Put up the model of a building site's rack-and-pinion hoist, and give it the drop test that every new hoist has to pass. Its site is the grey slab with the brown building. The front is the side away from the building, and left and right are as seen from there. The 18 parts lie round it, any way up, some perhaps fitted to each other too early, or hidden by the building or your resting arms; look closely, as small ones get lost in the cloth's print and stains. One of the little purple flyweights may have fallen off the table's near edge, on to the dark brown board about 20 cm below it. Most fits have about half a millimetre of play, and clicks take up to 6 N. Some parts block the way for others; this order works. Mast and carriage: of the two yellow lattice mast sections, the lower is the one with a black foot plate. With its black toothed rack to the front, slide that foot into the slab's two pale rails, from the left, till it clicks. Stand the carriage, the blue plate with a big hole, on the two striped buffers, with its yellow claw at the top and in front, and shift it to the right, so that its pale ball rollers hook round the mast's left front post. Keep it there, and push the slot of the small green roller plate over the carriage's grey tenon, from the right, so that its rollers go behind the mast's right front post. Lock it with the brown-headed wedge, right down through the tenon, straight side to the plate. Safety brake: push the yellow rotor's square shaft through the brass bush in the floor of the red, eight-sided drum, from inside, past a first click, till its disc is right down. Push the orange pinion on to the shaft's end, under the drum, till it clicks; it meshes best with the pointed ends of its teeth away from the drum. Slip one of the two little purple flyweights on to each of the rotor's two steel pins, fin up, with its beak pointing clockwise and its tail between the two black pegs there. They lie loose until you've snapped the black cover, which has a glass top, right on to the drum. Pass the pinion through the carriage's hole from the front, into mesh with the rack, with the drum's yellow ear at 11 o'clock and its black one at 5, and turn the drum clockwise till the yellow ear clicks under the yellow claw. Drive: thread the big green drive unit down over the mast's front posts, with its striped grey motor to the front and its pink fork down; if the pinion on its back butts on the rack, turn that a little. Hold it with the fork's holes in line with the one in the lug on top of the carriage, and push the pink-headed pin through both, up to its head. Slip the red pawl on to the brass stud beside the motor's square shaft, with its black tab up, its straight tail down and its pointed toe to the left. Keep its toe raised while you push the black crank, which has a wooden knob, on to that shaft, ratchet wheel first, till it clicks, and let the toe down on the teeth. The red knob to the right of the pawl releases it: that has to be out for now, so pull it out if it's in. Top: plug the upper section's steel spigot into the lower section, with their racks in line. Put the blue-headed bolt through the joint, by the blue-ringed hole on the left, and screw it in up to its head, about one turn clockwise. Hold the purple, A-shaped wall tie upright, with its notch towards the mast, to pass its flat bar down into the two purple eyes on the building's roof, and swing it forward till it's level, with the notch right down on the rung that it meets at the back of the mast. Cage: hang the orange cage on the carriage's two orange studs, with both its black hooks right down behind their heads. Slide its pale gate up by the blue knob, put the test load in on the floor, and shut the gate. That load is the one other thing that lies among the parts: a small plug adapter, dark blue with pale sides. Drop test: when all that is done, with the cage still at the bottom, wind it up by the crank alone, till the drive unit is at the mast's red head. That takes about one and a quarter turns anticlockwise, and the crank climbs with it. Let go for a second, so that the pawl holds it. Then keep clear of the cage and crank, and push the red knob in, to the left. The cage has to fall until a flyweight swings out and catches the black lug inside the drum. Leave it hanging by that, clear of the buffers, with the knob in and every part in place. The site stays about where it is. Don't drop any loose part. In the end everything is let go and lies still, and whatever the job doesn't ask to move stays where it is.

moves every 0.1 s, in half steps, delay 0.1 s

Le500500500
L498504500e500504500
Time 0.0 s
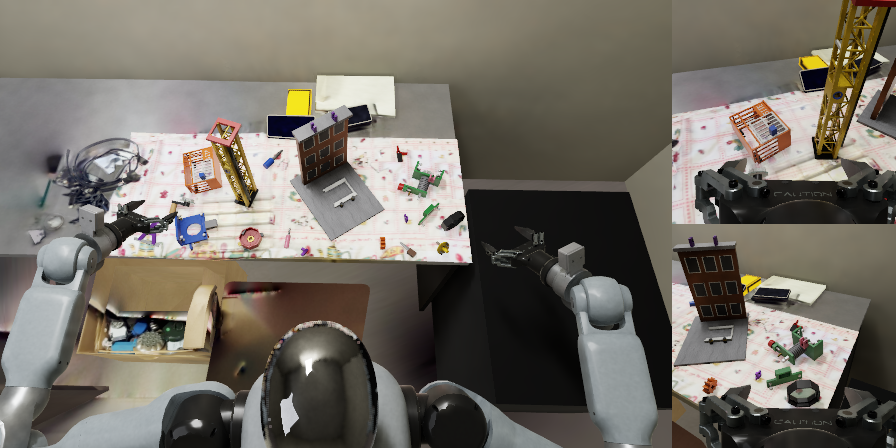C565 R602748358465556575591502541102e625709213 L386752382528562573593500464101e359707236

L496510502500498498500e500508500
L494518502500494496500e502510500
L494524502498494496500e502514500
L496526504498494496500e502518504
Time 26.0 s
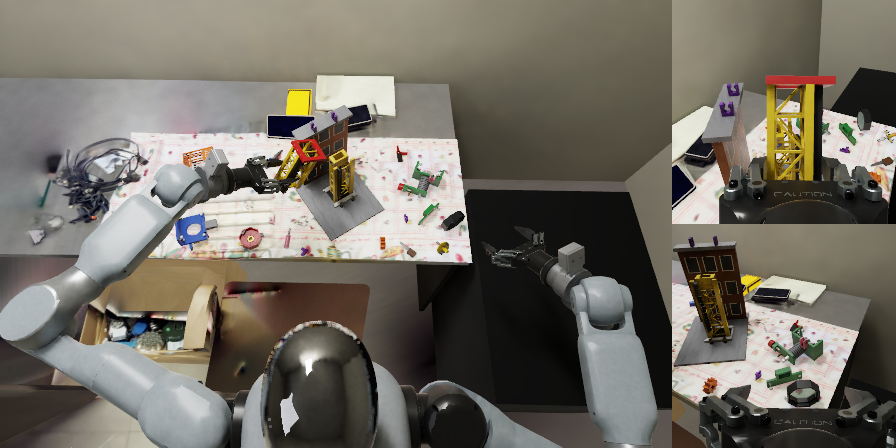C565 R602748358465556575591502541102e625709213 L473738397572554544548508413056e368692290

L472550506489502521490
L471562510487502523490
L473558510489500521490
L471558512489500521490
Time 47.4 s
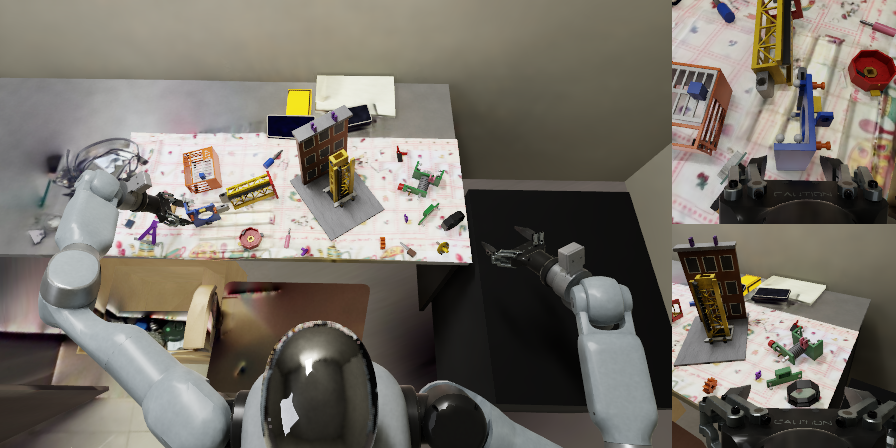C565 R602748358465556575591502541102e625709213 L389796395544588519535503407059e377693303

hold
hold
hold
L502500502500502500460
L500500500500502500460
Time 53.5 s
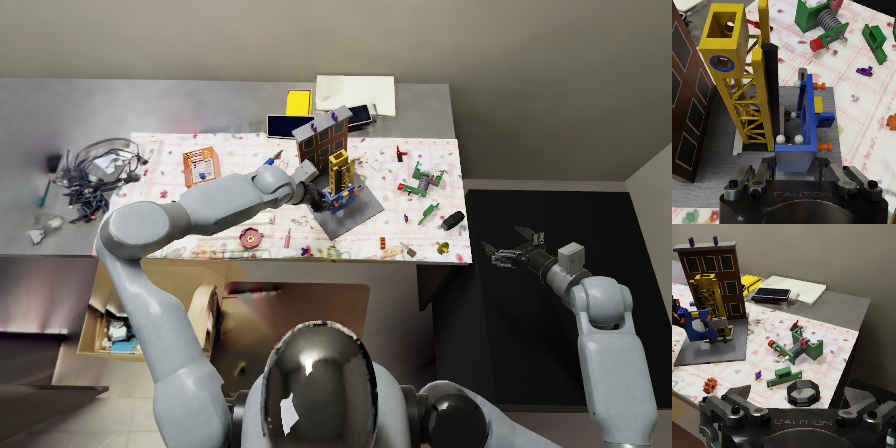C565 R602748358465556575591502541102e625709213 L497786401541586530554503416038e407676325

L501506516
L501508516500500504490e531486510
L501508514e535482510
L503504514498502502490
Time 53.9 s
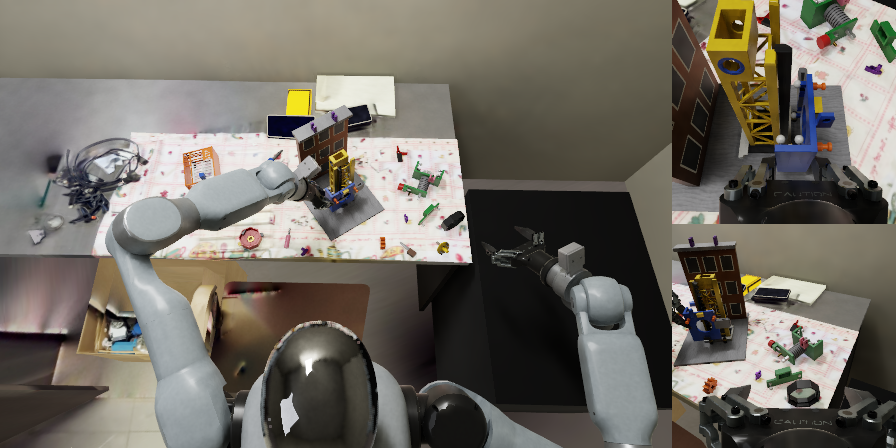C565 R602748358465556575591502541102e625709213 L498788404540587529554504416038e412675327

L497502512
L497500510
hold
hold
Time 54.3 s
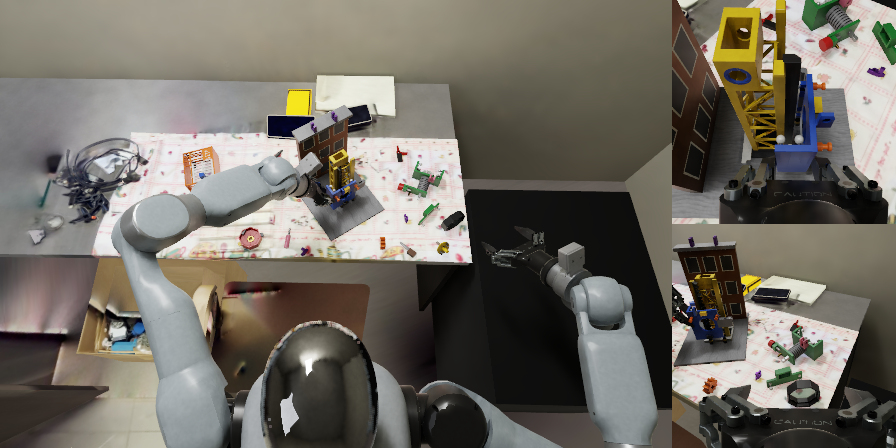C565 R602748358465556575591502541102e625709213 L498787406540587528553503416038e415674328

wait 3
L496504504
L495506508
L493508511
L495506512
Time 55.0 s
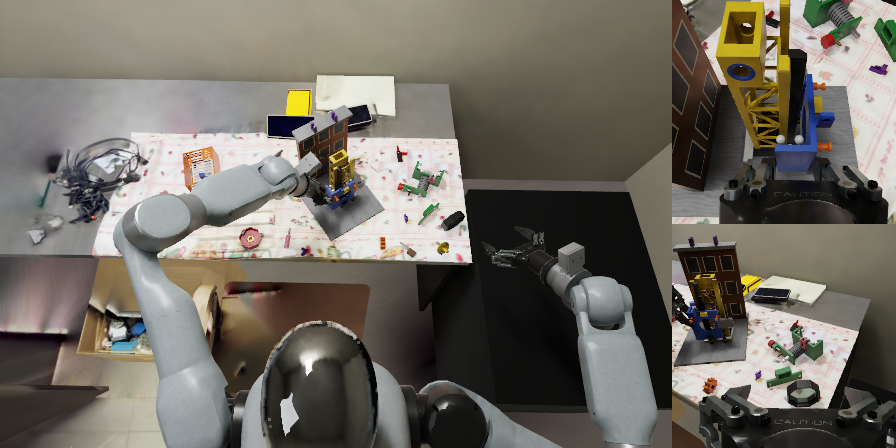C565 R602748358465556575591502541102e625709213 L497789406539588528553503415038e415675328

L499504508e514494503
Le512490501
hold
hold
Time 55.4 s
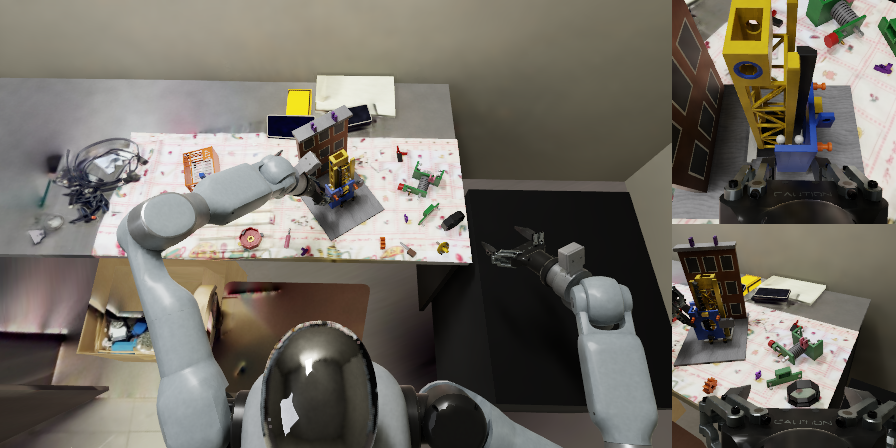C565 R602748358465556575591502541102e625709213 L497790408539588528553503415038e417675329

hold
L504498502
L508498505
L513498507
L513498507
L513498507
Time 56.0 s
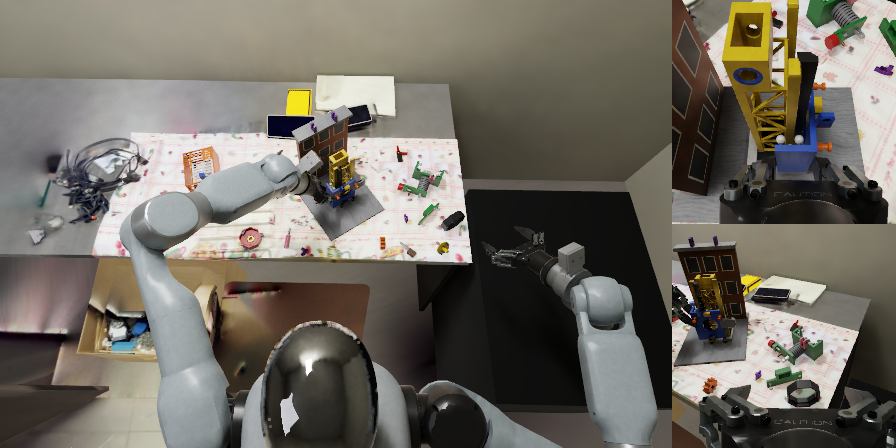C565 R602748358465556575591502541102e625709213 L498789408539588528553503415038e418675329

L511498507
L506498506
L504498504
hold
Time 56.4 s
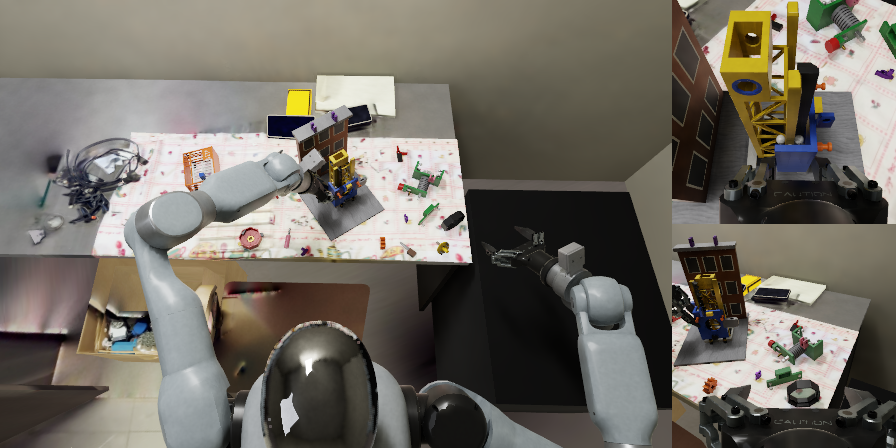C565 R602748358465556575591502541102e625709213 L500789409539588528553503415038e420675330

hold
Re500502500
R500504502e500506502
R498508504502498502500e500512504
R496514506e498520506
R495518508502496502500e499526508
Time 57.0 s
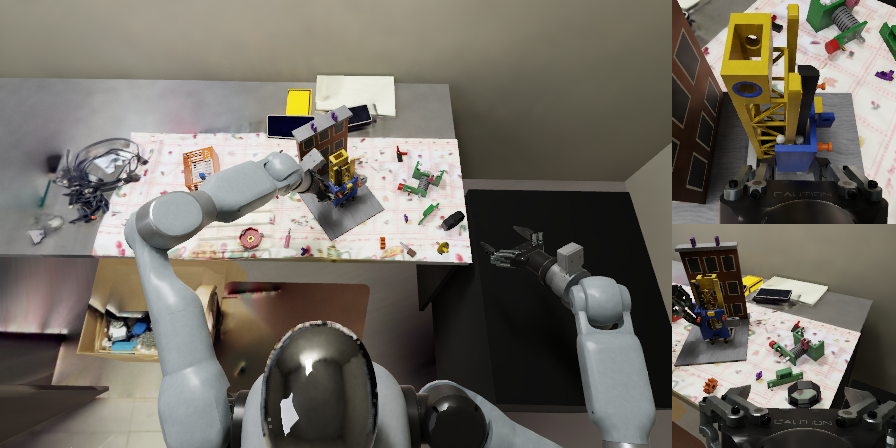C565 R602749358464556575591502542102e625711213 L500789410539588528553503415038e420675330

R489520511504494502500e499532510
R487524515506494504500e497538514
R481528517506492504500e497542518
R475532520504490502500e498544524
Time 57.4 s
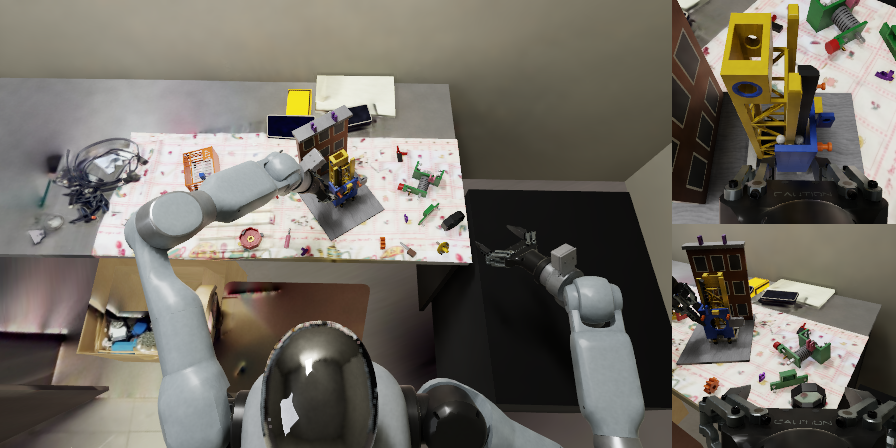C565 R599753361460553575589502546102e625718216 L500789410539588528553503415038e420675330

R466532524504488502500e498548530
R458534527506486504500e496550536
R450536529508484501500e495550540
R442540532506480500500e495548548
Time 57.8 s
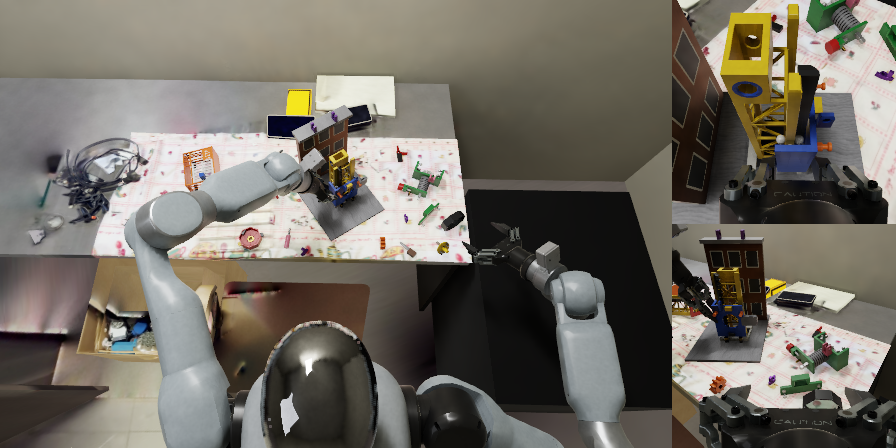C565 R592761365453550573584500554102e624727223 L500789410539588528553503415038e420675330

R430538533506476498500e496546556
R424536535508476495500e496544562
R416534534508474495500e494540567
R410534532505470492500e495536574
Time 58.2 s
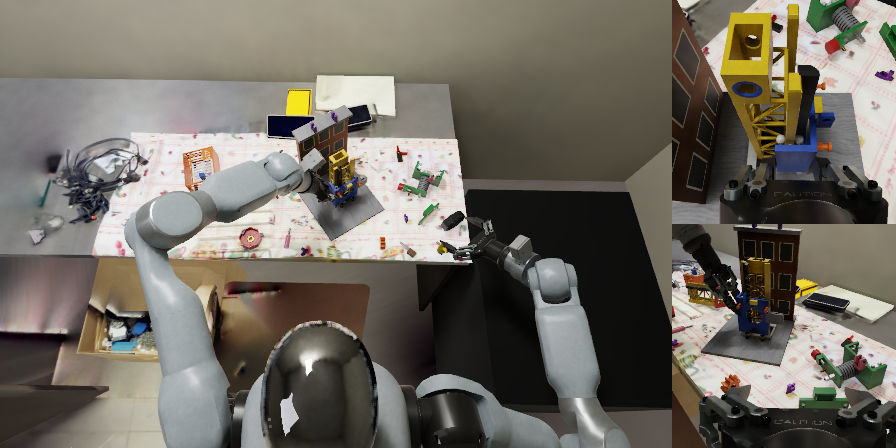C565 R577769372442548566573495568102e623736234 L500789410539588528553503415038e420675330

R410534532507468487500e495528580
R408530530507466486500e494520585
R412530526507464484500e494514587
R417528524509462479500e494506589
